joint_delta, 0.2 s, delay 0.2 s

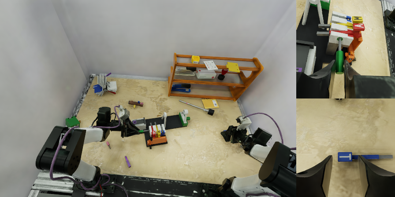R joints -30 88 26 21 -41 -25, 321 -392 37, 83 25 -50, 24 -97 -7, 46. L joints -5 88 25 31 74 13, 253 125 101, 16 -98 -15, -93 -19 30, 14. Camera -83 53 819, 62 4 -79, 8 -100 2

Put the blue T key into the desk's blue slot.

R506503502507503501501 L478482484558477495486
